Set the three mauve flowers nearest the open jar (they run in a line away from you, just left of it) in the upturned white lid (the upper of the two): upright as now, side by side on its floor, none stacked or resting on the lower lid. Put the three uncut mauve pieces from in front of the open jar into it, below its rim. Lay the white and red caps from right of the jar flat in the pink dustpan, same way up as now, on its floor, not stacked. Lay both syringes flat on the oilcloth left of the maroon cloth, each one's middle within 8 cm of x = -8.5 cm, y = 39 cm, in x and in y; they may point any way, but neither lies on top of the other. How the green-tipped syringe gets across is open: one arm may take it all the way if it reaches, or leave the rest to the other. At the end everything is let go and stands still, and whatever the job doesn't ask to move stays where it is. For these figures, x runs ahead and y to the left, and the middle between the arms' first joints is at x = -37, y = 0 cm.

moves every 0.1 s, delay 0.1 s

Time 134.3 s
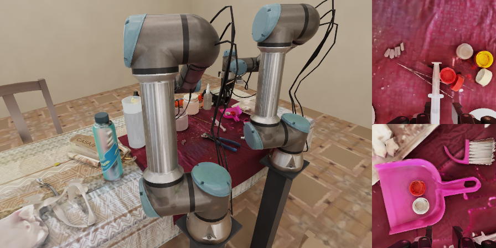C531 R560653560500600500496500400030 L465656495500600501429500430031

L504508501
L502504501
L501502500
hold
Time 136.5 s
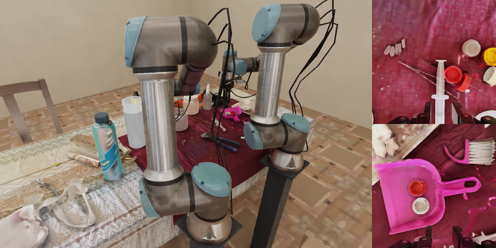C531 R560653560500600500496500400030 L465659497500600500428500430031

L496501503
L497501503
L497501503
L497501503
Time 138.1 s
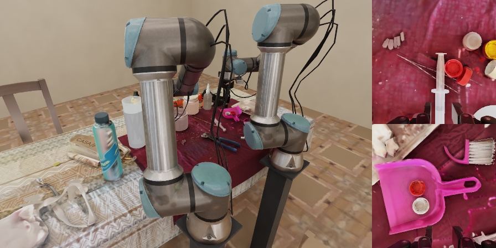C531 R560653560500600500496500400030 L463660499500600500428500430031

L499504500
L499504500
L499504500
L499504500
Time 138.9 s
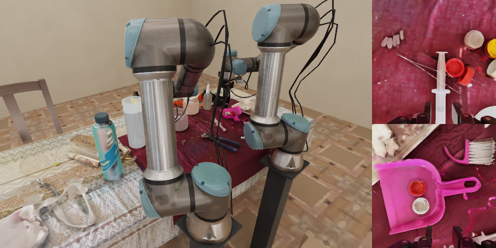C531 R560653560500600500496500400030 L462662499500600500428500430031

L499504499
L499504500
L499504500
L499504500
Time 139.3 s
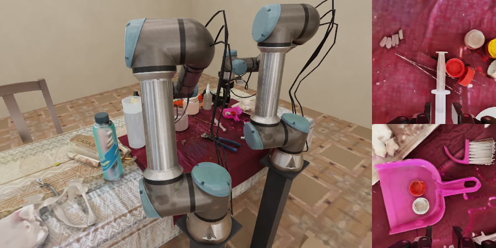C531 R560653560500600500496500400030 L462663499500600500428500430031

L499504500
L499504499
L500505499
L500505499
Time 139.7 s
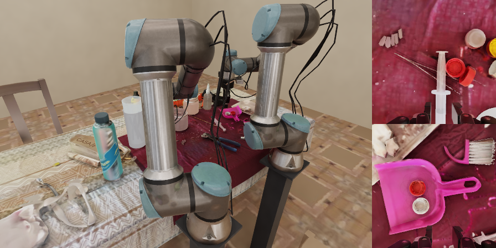C531 R560653560500600500496500400030 L462664499500600500428500430031

L500505500
L499504500
L499504500
L499504500
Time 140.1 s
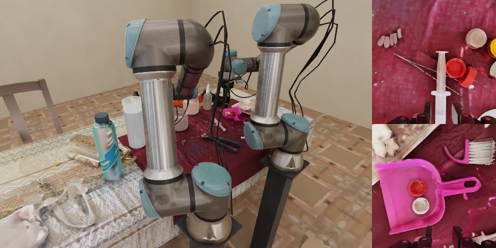C531 R560653560500600500496500400030 L462665499500600500428500430031

L500504500
L500504500
L500504500
L500504500
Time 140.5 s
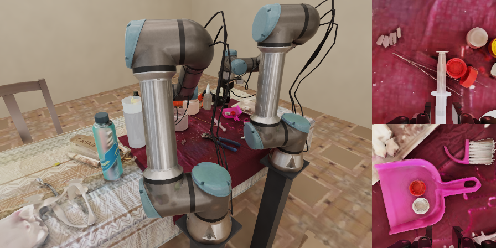C531 R560653560500600500496500400030 L462666499500600500428500430031

L499504500
L499504499
L499504499
L500504499
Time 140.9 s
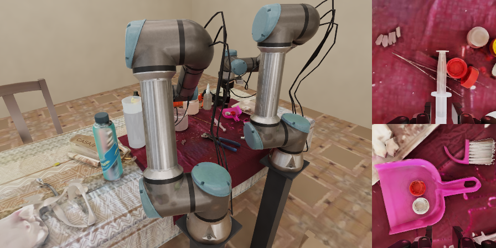C531 R560653560500600500496500400030 L462667499500600500428500430031

L500504500
L500504500
L499504500
L499504500
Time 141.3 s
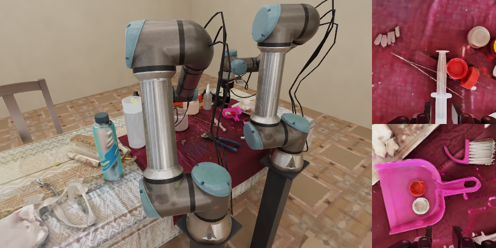C531 R560653560500600500496500400030 L462667499500600500428500430031

L499505500
L500504500
L500504500
L500504499
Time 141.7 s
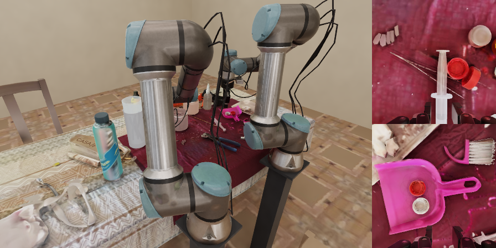C531 R560653560500600500496500400030 L462668499500600500428500430031

L500504499
L499504499
L499504500
L499505500
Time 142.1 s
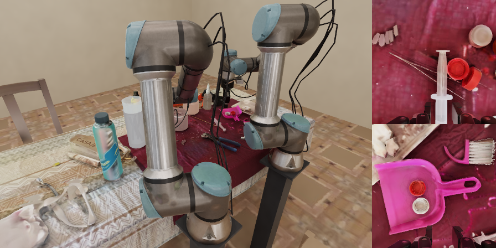C531 R560653560500600500496500400030 L462669499500600500428500430031

L499505500
L499504500
L500504500
L500504500
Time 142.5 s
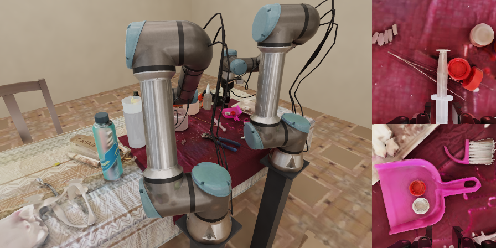C531 R560653560500600500496500400030 L462670499500600500428500430031

L500504499
L500504499
L499504500
L499504500
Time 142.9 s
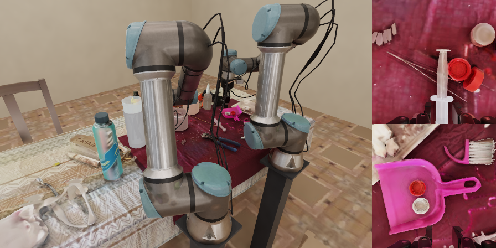C531 R560653560500600500496500400030 L462671499500600500428500430031

L499503500
L499502500
hold
hold
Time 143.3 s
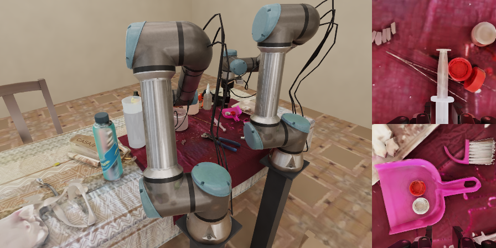C531 R560653560500600500496500400030 L462672499500600500428500430031

hold
L500500500499500500469
L500500500500500500469
L500500500500500500469
hold
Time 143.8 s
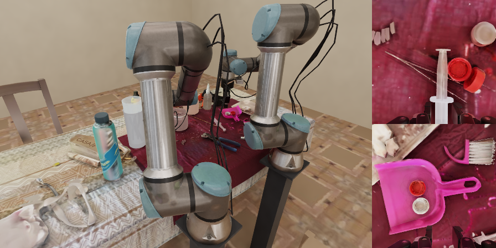C531 R560653560500600500496500400030 L462672499500600500428500430021

L500499500500500501479
L500499500500500501484
L500499500500500501484
L501499500500500500484
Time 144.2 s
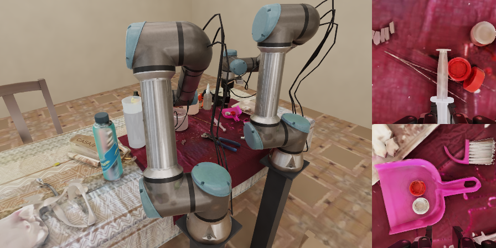C531 R560653560500600500496500400030 L462672499500600500428500430016

hold
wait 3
L501484499
L501467498
L505451489500495500490
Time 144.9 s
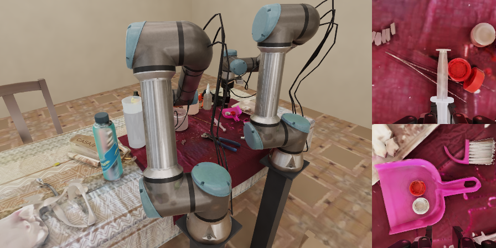C531 R560653560500600500496500400030 L462671499500600500428500430016

L508439480500491500490
L515438465500483500490
L520440452500478500490
L525445441500474500490
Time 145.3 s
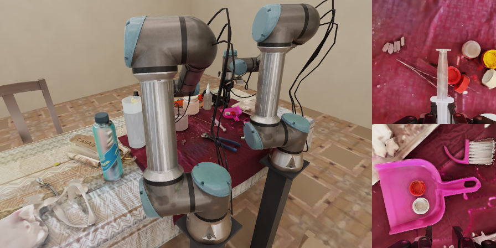C531 R560653560500600500496500400030 L464658495500600500433500425016

L527448434500471500490
L529451431500470500490
L529452429500469500490
L530453429500469500490
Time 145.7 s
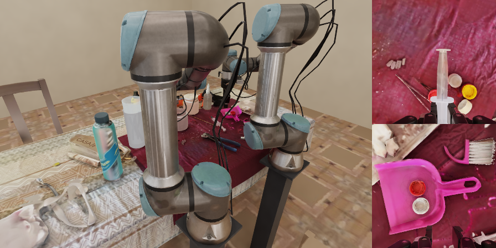C531 R560653560500600500496500400030 L470644480500600500452500412016

L530453428500469500490
L530453428500469500490
L530453428500469500490
L528455433500470500490
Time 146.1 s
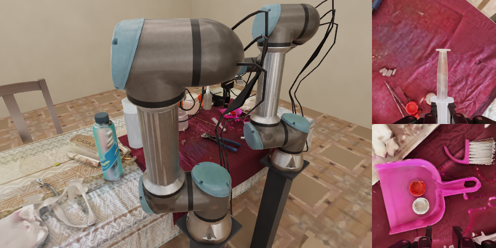C531 R560653560500600500496500400030 L479631460500600500480500402016

L526458437500472500490
L518470454500480500490
L512481469500487500490
L506490483500493500490
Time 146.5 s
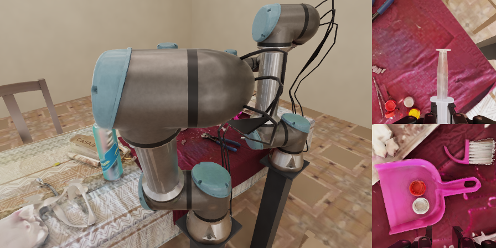C531 R560653560500600500496500400030 L484622446500600500501500400016

L503495492500496501490
L501498496
hold
hold
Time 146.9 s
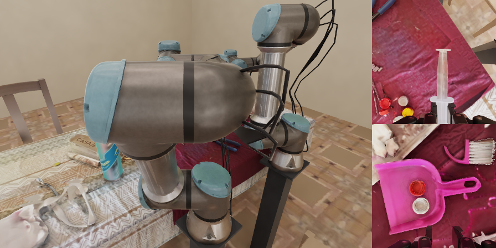C531 R560653560500600500496500400030 L485621444500600500504500400016

hold
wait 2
L496504501
L484513499500498499490
L467527495500496499490
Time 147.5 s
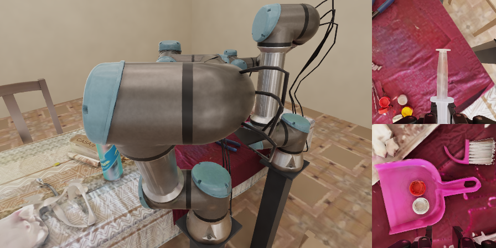C531 R560653560500600500496500400030 L484621444499600500504500400016

L447543488500492499490
L429558476500489499490
L415571460500487500490
L408580442500485500490
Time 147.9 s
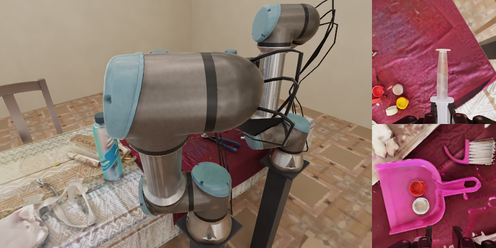C531 R560653560500600500496500400030 L473630442500600500510500401016

L428563449500488500490
L431565436500488500490
L437565424500487500490
L442566413500487500490
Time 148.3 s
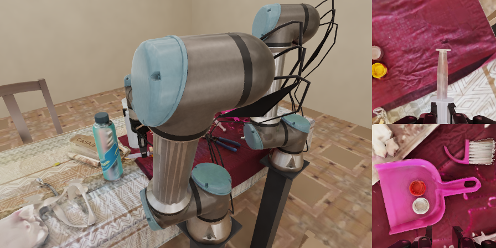C531 R560653560500600500496500400030 L454647429500600500521500402016

L451563408500487500490
L463555415500489500490
L476541432500491500490
L486527455500494500490
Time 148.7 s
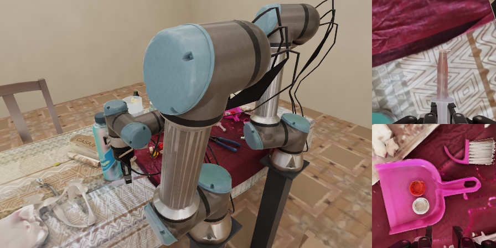C531 R560653560500600500496500400030 L440663406500600499532499405016

L493515473500496500490
L496508486
L498503494
L499501497
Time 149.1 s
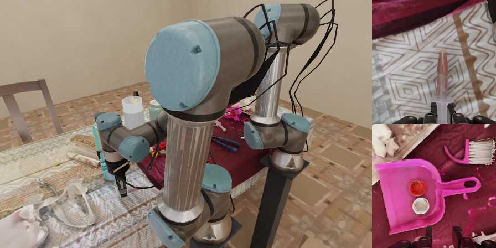C531 R560653560500600500496500400030 L438667400500600499535499406016

hold
hold
hold
hold
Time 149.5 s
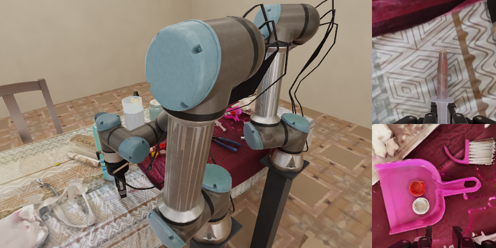C531 R560653560500600500496500400030 L438667400500600499535499406016

hold
L500502501
L500504501
L500506501
L500506501
L501506500
L501506500
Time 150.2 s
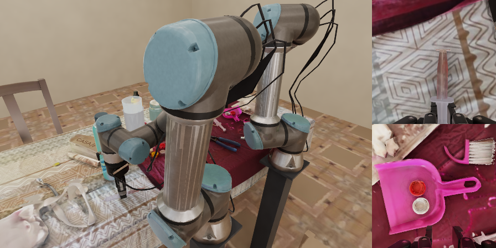C531 R560653560500600500496500400030 L438668400500600499535500406016

L501505500
L500505500
L500505501
L500504501
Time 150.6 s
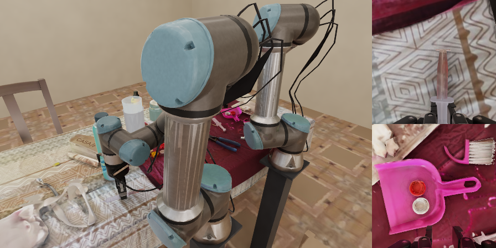C531 R560653560500600500496500400030 L438669400500600499535500406016

L500504501
L500504500
L501504500
L501505500
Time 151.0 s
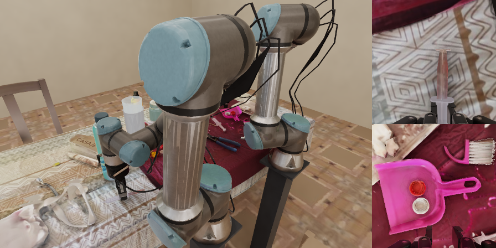C531 R560653560500600500496500400030 L438670400500600499535500406016

L501505500
L500505500
L500504501
L500503501
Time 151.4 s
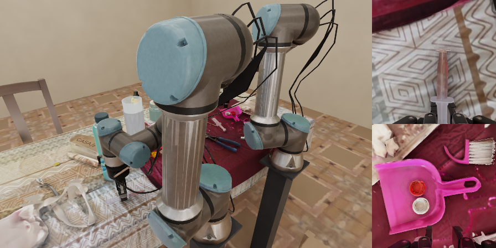C531 R560653560500600500496500400030 L438672400500600499535500406016

L500502501
hold
hold
hold
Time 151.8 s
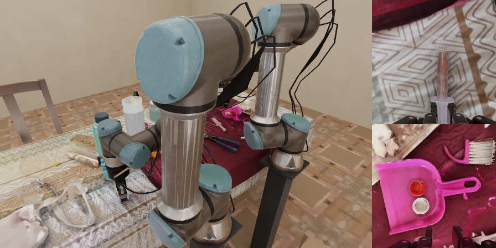C531 R560653560500600500496500400030 L438672400500600499535500406016

L501500500500501500514
L501500500500500500514
L500500500500500500514
L500500500500500500514
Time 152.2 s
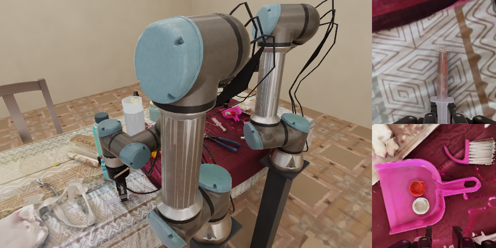C531 R560653560500600500496500400030 L438672400500600499535499406016

L500500500500500500513
hold
hold
hold
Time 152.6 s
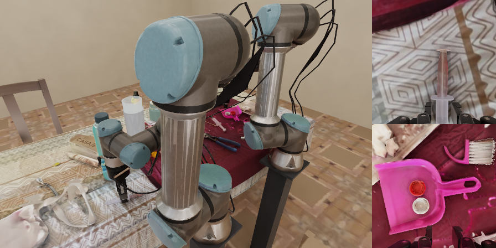C531 R560653560500600500496500400030 L438672400500600499535499406030

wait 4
L500481498
L500463497
L499448480500495500500
L499439464500489500500
L499439445500484500500
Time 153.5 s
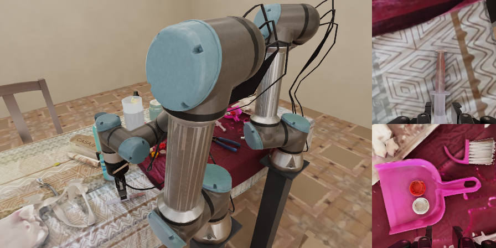C531 R560653560500600500496500400030 L438664397500600499537499407030

L499441432500480500500
L499456444500484500500
L500458440500483500500
L500458437500482500500
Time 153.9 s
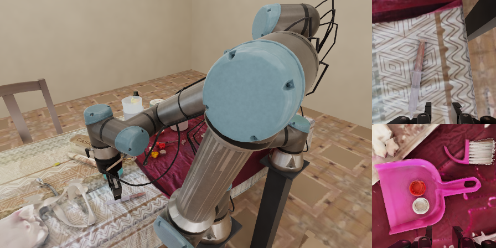C531 R560653560500600500496500400030 L438652385500600499549499413030

L499454429500479500500
L499451423500477500500
L500461439500482500500
L500460437500482500500
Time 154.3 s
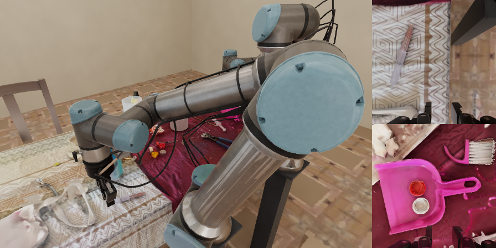C531 R560653560500600500496500400030 L437640366500600499564500423030

L500459435500481500500
L499455429500479500500
L499451423500478500500
L500462439500483500500
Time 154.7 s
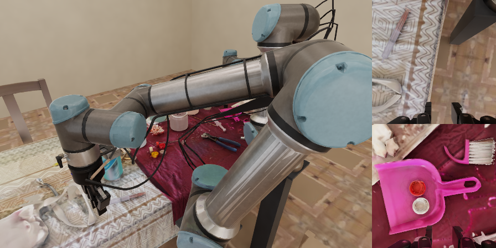C531 R560653560500600500496500400030 L436630351500600500576500434030

L500461437500482500500
L500459435500481500500
L499458433500481500500
L499457432500480500500
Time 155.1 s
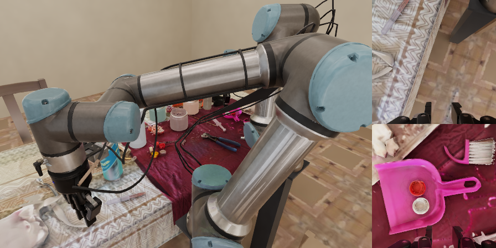C531 R560653560500600500496500400030 L436620335500600500585500447030

L500468448500485500500
L501478465500490500500
L501488480500494500500
L501494490
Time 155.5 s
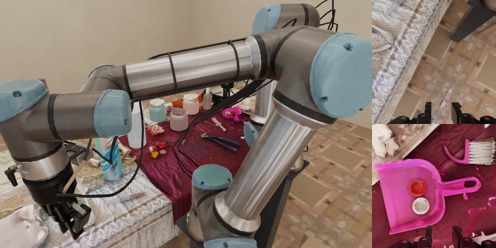C531 R560653560500600500496500400030 L436613324500600500590500457030

L500497495
L500499497
hold
hold
